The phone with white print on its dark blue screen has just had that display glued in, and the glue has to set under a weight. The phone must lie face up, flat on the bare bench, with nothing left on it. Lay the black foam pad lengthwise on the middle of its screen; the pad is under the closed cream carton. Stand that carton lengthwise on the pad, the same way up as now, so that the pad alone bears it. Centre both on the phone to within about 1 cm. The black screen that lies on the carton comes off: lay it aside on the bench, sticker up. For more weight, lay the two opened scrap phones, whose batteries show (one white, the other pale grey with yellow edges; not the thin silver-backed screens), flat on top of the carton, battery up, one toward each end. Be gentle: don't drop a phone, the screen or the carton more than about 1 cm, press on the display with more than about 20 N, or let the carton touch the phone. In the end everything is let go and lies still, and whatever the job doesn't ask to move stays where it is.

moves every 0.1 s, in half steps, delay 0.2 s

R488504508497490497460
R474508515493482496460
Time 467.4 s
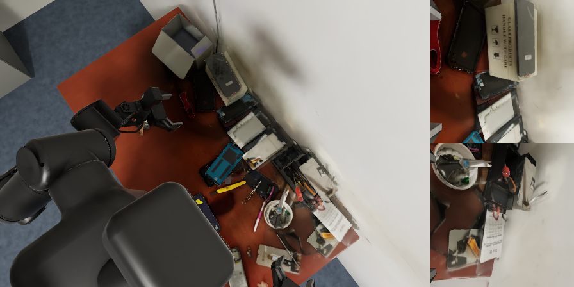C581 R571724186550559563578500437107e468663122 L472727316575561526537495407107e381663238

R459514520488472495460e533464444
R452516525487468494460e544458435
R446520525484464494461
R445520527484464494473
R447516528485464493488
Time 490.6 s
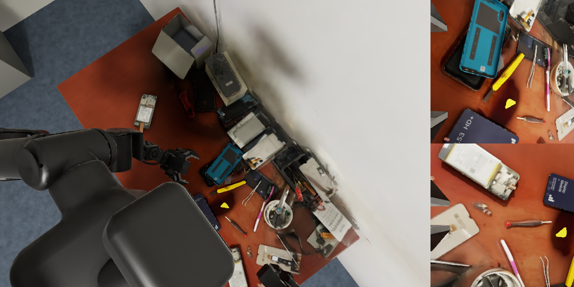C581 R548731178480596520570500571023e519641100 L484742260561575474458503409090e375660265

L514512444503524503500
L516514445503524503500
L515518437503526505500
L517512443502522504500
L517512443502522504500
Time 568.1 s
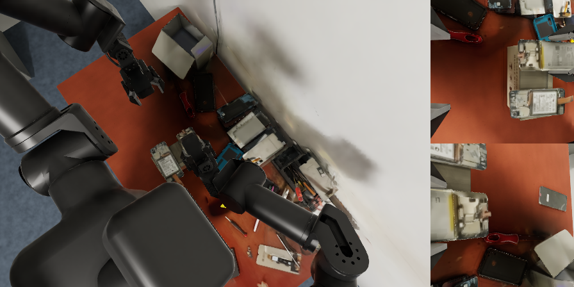C581 R482721282467577555586500551065e562639208 L450703319519593469415500448075e402578317

R494532500
R496514499e493530486
R496502502500498500514e496522486
R499500502500500503514
R502498501502500501511
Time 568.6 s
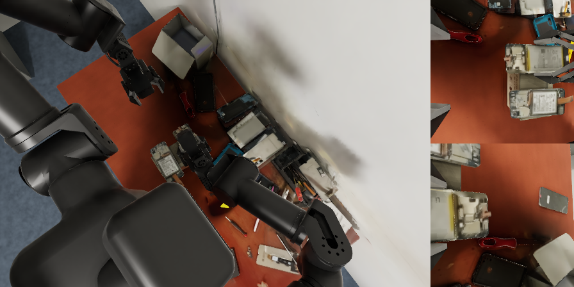C581 R479727285466577554585500552065e558645209 L450703319519593469415500448075e402578317

hold
hold
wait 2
R503476497
R504454493
R522432477
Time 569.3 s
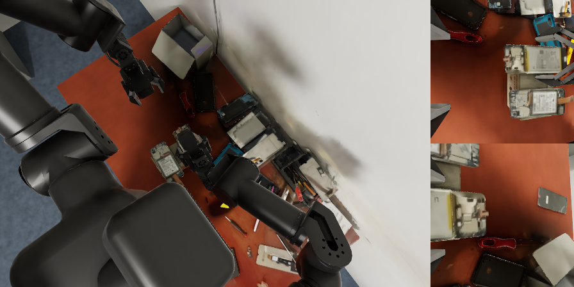C581 R479726285466577554585501552077e559646207 L450703319519593469415500448075e402578317

R538426459
R546424450e548462441
R543424450e544460437
R535436459
R533446468
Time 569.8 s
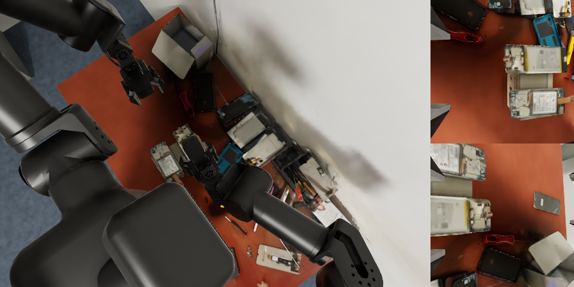C581 R485710275465577554585501552077e567638199 L450703319519593469415500448075e402578317

R520470483
R510488498
hold
hold
hold
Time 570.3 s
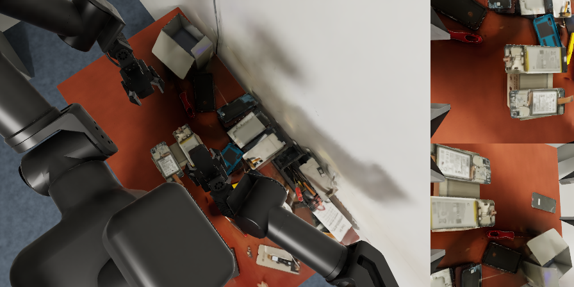C581 R490702270466576555585501552077e572632192 L450703319519593469415500448075e402578317

hold
hold
hold
hold
hold
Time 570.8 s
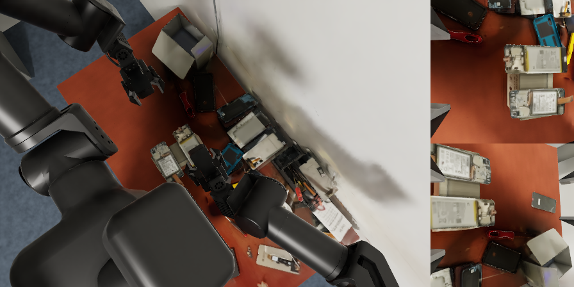C581 R490701270466576555585501552077e572632192 L450703319519593469415500448075e402578317

hold
hold
hold
hold
hold
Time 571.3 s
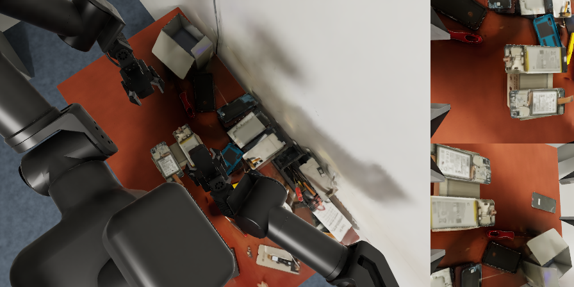C581 R490701270466576555585501552077e572632192 L450703319519593469415500448075e402578317

done
